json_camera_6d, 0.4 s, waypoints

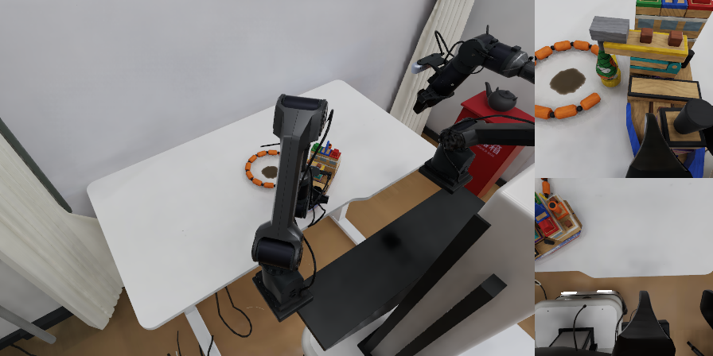R 452 -210 970, -15 41 90, 84 -42 34, 49. L 120 32 1030, 25 -16 96, 95 25 -20, 42. Camera 932, 0 -64 -77
{"right": {"position": [0.452, -0.210, 0.970], "rotation": [-0.513, -0.810, 0.283, 0.845, -0.417, 0.336], "gripper": 0.049}, "left": {"position": [0.120, 0.032, 1.030], "rotation": [0.203, -0.957, -0.208, 0.948, 0.245, -0.203], "gripper": 0.042}}

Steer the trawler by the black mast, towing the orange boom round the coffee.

{"right": {"position": [0.453, -0.210, 0.970], "rotation": [-0.513, -0.810, 0.284, 0.845, -0.417, 0.335], "gripper": 0.050}, "left": {"position": [0.122, 0.033, 1.031], "rotation": [0.234, -0.965, -0.114, 0.943, 0.254, -0.214], "gripper": 0.042}}
